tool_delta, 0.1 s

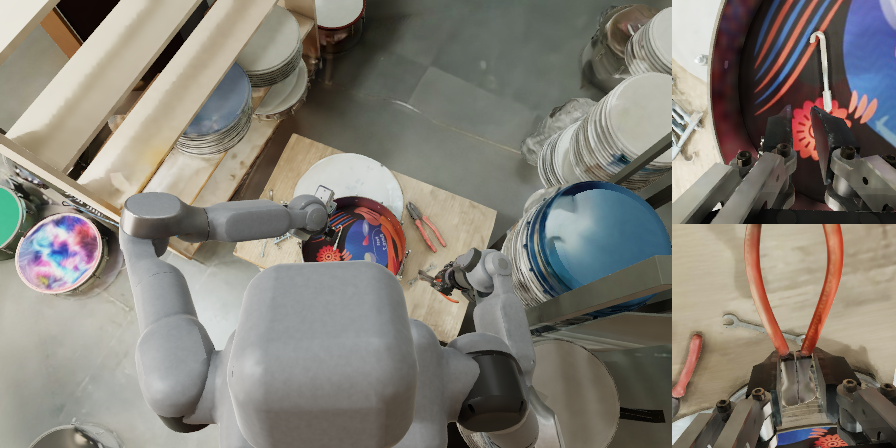R 259 1315 278, -23 97 13, -48 1 -88, 26. L -56 1316 425, 10 98 17, 89 -1 -45, 15. Camera 1415, -2 95 33, 100 2 0

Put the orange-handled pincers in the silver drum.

R480503491495499480474 L491476477498503511501
